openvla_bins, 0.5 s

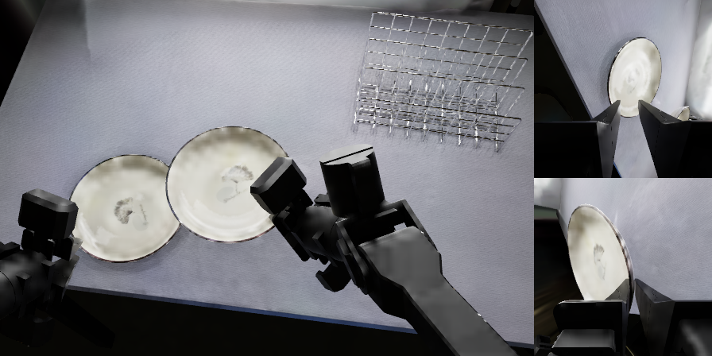R 14 55 729, -54 -8 84, 55 72 42, 4. L -253 96 709, 25 -18 95, 28 -93 -25, 21. Camera 772, -1 -46 -89

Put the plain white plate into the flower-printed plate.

26 127 144 121 121 101 0 128 128 128 128 128 128 61
